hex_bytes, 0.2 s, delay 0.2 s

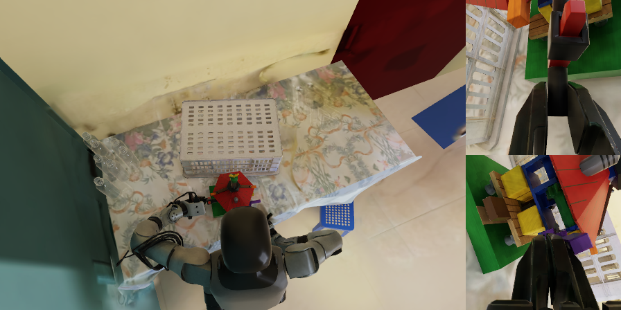R 73 1066 257, -62 16 77, 31 -85 43, 0. L -117 1085 310, 64 59 49, 18 50 -85, 14. Camera 1163, 0 90 43, 100 0 0

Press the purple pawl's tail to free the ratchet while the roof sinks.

7E77CE80A7FE80B7FDFFF80C81A7F97F18237F1FFF
